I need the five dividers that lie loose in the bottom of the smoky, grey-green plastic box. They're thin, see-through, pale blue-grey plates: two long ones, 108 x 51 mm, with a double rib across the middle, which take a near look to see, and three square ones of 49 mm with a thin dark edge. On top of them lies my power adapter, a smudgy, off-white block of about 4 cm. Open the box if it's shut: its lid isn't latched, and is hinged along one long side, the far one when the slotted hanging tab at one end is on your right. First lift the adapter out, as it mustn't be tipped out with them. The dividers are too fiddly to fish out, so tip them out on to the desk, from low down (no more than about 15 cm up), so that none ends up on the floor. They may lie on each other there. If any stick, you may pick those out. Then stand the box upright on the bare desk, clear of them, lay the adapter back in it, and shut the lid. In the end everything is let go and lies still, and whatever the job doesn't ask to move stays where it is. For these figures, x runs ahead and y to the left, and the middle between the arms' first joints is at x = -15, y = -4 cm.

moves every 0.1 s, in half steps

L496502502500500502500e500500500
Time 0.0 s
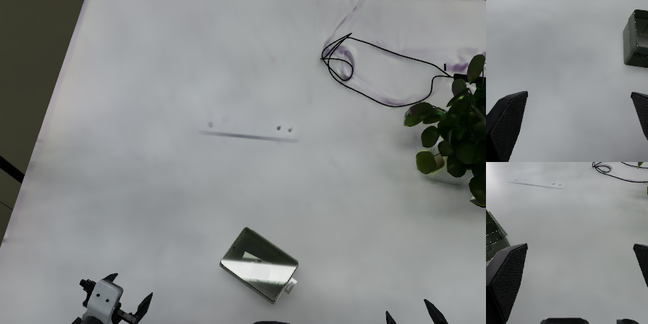C565 R585720272473526593596505527083e565724204 L447722283538558572589497455082e443719219

L488508505501496508500e502500500
L477518512499494518500e502502498
L461528517500490530500e504502498
L452538522499488540500e506502496
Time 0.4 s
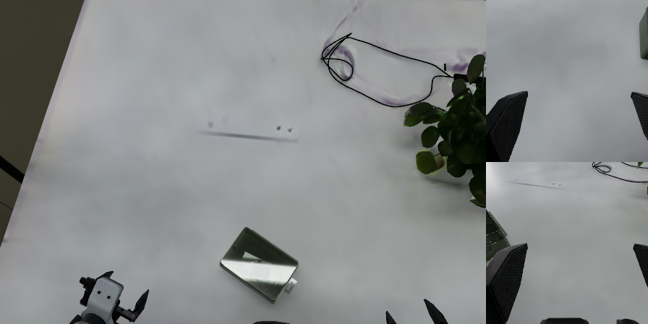C565 R585720272473526593596505527083e565724204 L443726285529561573591507459082e443719218

L444542525500486548500e507504493
L440544527501490556500e507504493
L442542529503494564500e509506493
L450540530504500570500e511506491
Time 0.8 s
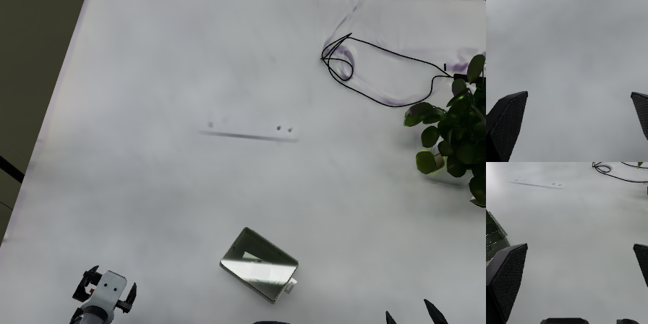C565 R585720272473526593596505527083e565724204 L434732289507566575588531464082e444720217

L465534535508508574500e511506491
L485528539510518577500e511506489
L511522541514528575500e515506489
L542518543518538573500e515506489
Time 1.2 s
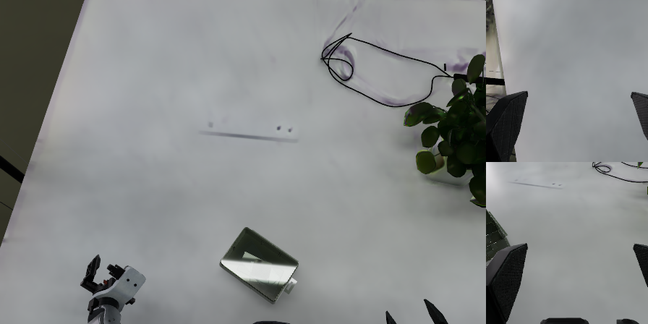C565 R585720272473526593596505527083e565724204 L430739295484560578564567462082e446721216

L576516542522550566500e517506487
L607516537525558560500e517506487
L637516527526566550500e517506487
L659516511525572540500e517504487
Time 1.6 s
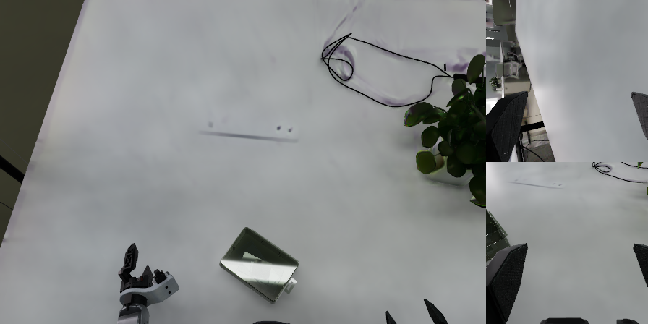C565 R585720272473526593596505527083e565724204 L447743302494542590519589459082e449723214

L674516494527576530500e515504487
L681516475526574520500e515502487
L677514459523572510500e515502489
L666508448518568503500e513502489
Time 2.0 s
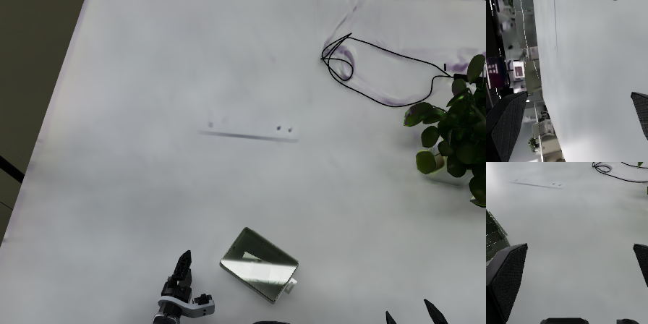C565 R585720272473526593596505527083e565724204 L475746298528531591492595470082e452723212

L648504442516560497500e513502491
L624500442512550495500e511500491
L594498450509538493500e507500493
L563494465505526494500e506500496
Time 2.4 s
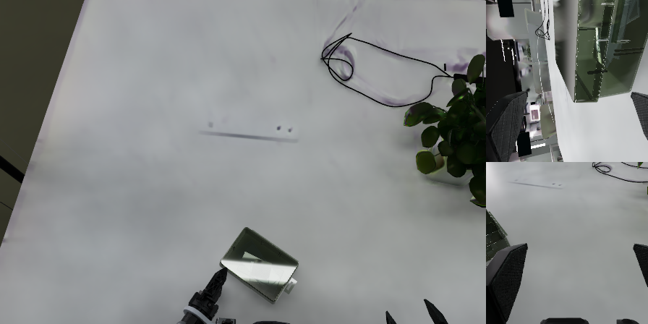C565 R585720272473526593596505527083e565724204 L494747290552525582486597480082e453723211

L536494479504514496500e504500496
L519492488502506496500
L511492493
L510492495
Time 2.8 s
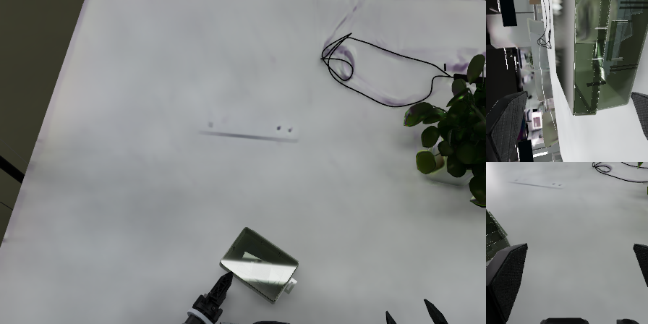C565 R585720272473526593596505527083e565724204 L496747288554524580485597481082e454723210

L510492497
L510492497
L508492497
L506492498
L504494498
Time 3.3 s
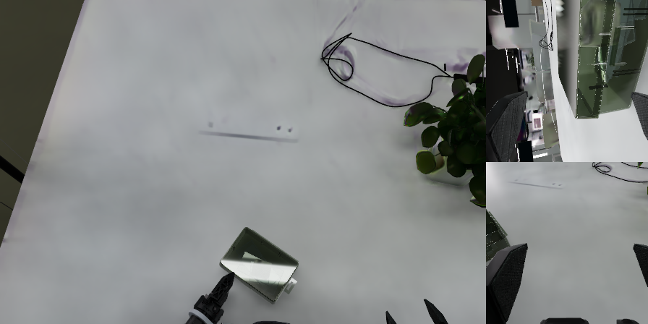C565 R585720272473526593596505527083e565724204 L497747288555524580486597481082e454723210

hold
hold
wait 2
L507502511
L512504521
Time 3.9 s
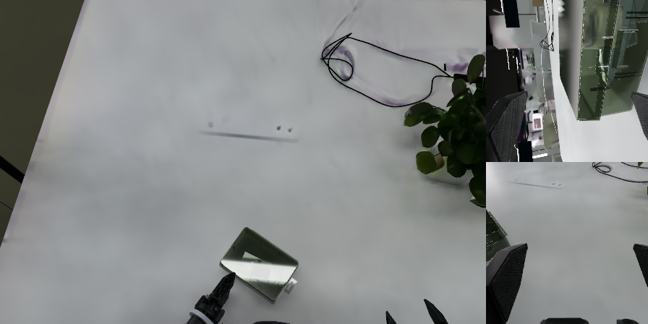C565 R585720272473526593596505527083e565724204 L498746289556522580487597482082e454724211

L514506525
L512512523
L512512525
L510512525
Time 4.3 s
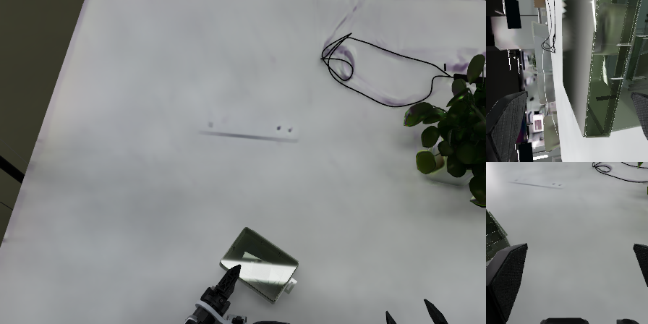C565 R585720272473526593596505527083e565724204 L501746293556522580487598482082e456727214

L505510516
L500508506
L500494506
L501482508
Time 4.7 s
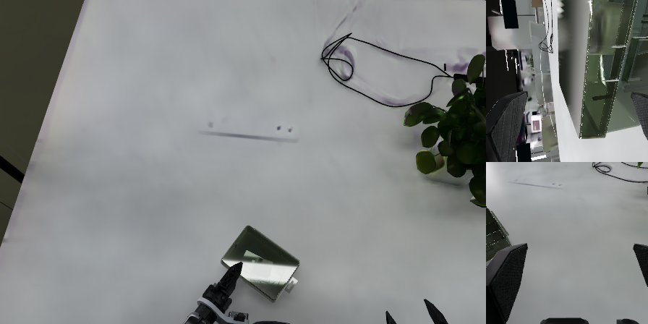C565 R585720272473526593596505527083e565724204 L501747294556524579487597481082e456728216

L503470510
L503466512
L503464514
L503464512
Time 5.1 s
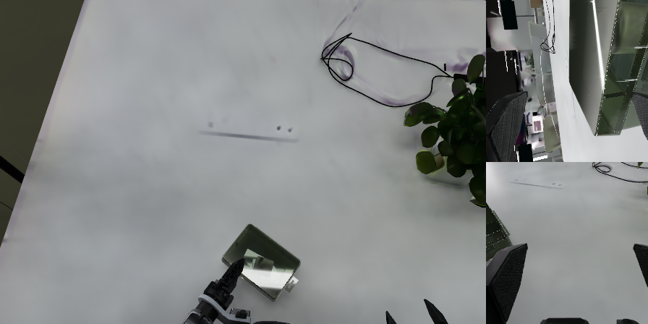C565 R585720272473526593596505527083e565724204 L502743295556525579485597480082e456729217

L503472510
L501482508
L503494512
L507500515
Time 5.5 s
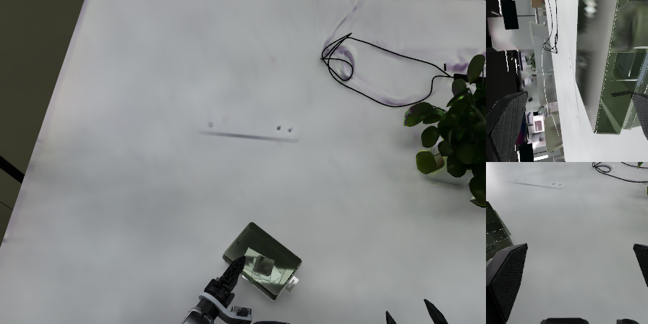C565 R585720272473526593596505527083e565724204 L503740296556524579485597481082e457730218

L510504519
L510510519
L505508514
L503506508
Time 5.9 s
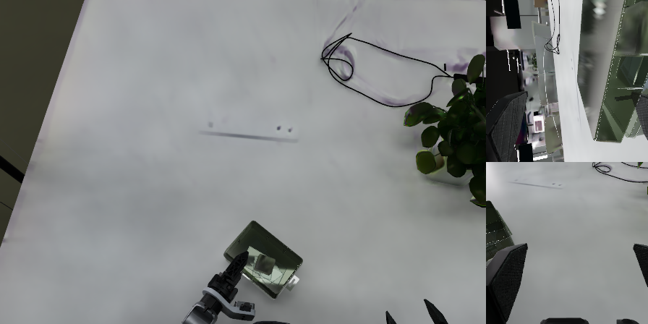C565 R585720272473526593596505527083e565724204 L504740298556523580487597481082e458731220

L512482503
L524458502500502502500
L535440507502508500500
L541436511502514500500
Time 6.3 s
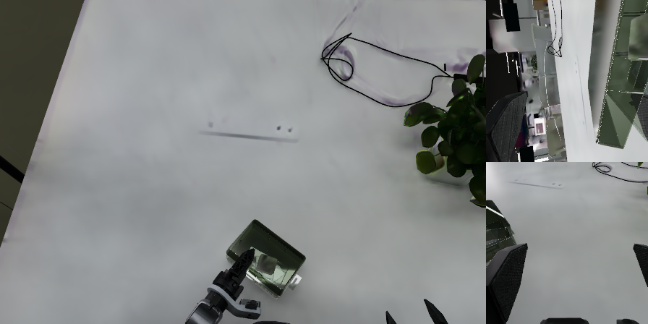C565 R585720272473526593596505527083e565724204 L508734299557524578484597482082e460733224

L538440521500516500500
L534440527498518498500
L533450535498518498500
L530458542498516498500
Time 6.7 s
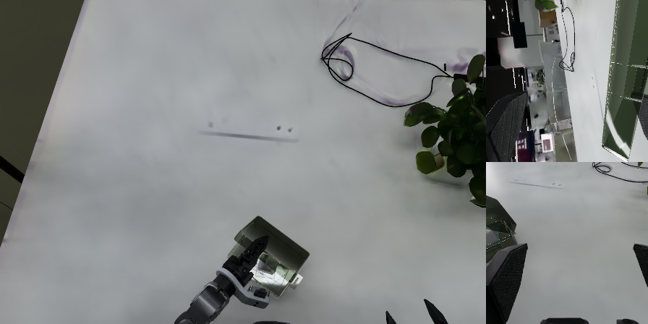C565 R585720272473526593596505527083e565724204 L515723304566522572483597485082e461736238

L523478540496512498500
L517486535494508500500
L515492531496506500500
L510492525
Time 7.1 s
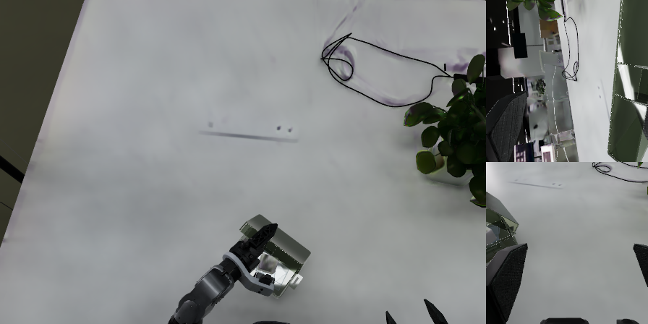C565 R585720272473526593596505527083e565724204 L519721309570523568482597485082e463735247

L510494525498504500500
L514490527
L517488531500506500500
L512492523
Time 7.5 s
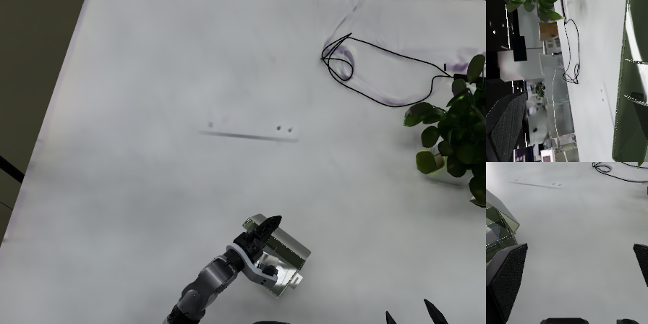C565 R585720272473526593596505527083e565724204 L521720313571524566482597484082e464734253

L512494523500506498500
L514494527500506498500
L519492533500508498500
L512494525
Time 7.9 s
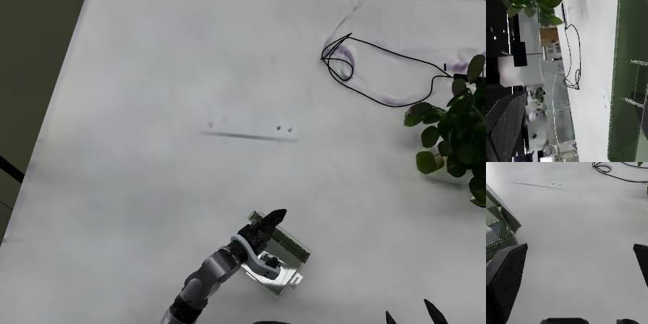C565 R585720272473526593596505527083e565724204 L524720317574524563482597484082e465733257

L512496525500506500500
L514496527502508500500
L519496533502508500500
L512496525
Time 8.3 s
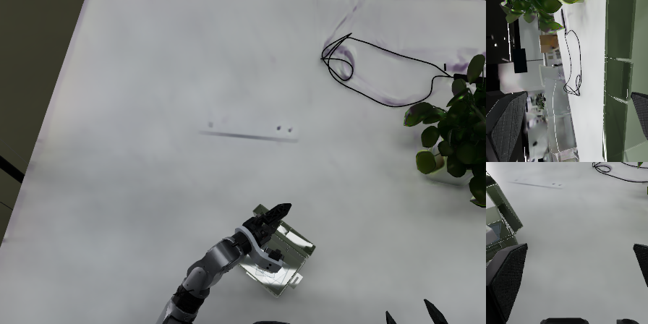C565 R585720272473526593596505527083e565724204 L526721320576525560480597485082e466731261

L510498523500504498500
L512496525502506498500
L514496529502508498500
L512496527502506498500
